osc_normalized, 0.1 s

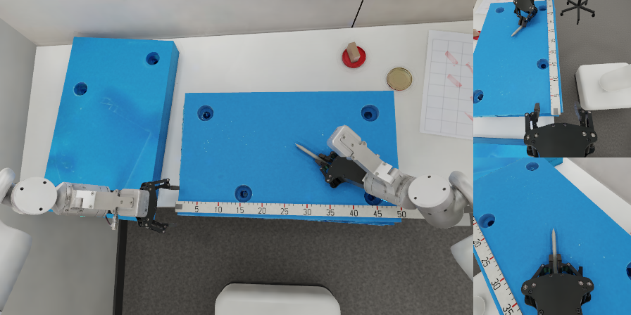R 598 -109 144, 41 58 -70, 82 -58 -1, 8. L 494 219 202, -2 -69 -72, -100 3 0, 70. Camera 460 4 894, 19 11 -98, 0 -99 -11

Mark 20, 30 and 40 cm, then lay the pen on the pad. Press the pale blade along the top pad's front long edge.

[0.000, 0.000, 0.000, 0.000, 0.000, 0.000, 1.00, 0.000, 0.011, 0.019, 0.000, 0.000, 0.000, -0.99]
